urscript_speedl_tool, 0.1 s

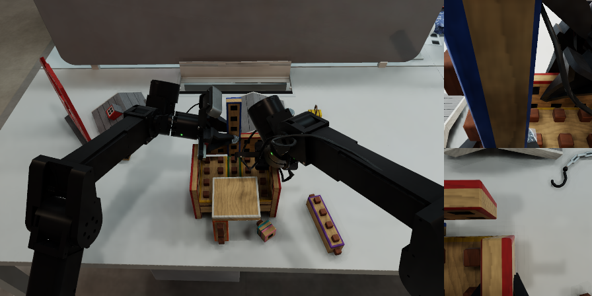R 95 596 460, -1 86 51, 100 2 -1, 16. L 11 557 509, 96 27 1, 0 1 -100, 27. Camera 701, -3 77 64, 100 3 0

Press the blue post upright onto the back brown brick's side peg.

speedl(in_tool([0.000, 0.000, 0.000, -0.03, 0.00, 0.02]), a=5) # right
rq_move(255) # right
speedl(in_tool([0.000, 0.000, 0.000, 0.00, 0.00, 0.00]), a=5) # left
rq_move(255) # left
